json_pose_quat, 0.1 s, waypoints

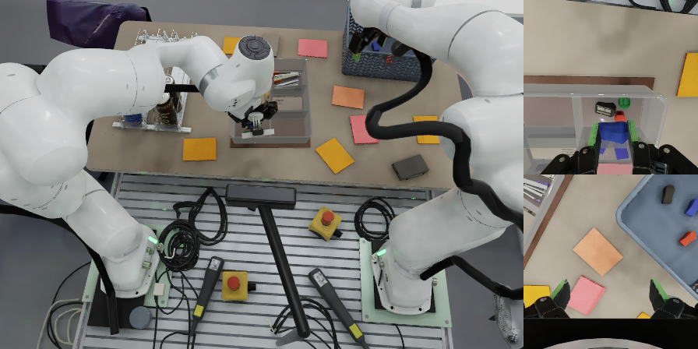R 530 -268 191, 0 0 -100, 63 -78 0, 88. L 330 53 95, 7 1 -100, -18 98 0, 34. Camera -281 -1 1082, 41 2 -91, 6 -100 1
{"right": {"position": [0.530, -0.268, 0.191], "rotation": [0.001, 0.943, 0.332, 0.001], "gripper": 0.088}, "left": {"position": [0.330, 0.053, 0.095], "rotation": [0.037, -0.091, 0.995, 0.003], "gripper": 0.034}}

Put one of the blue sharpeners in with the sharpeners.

{"right": {"position": [0.529, -0.268, 0.191], "rotation": [0.001, 0.943, 0.333, 0.002]}, "left": {"position": [0.367, 0.043, 0.061], "rotation": [0.000, -0.092, 0.996, -0.002], "gripper": 0.003}}
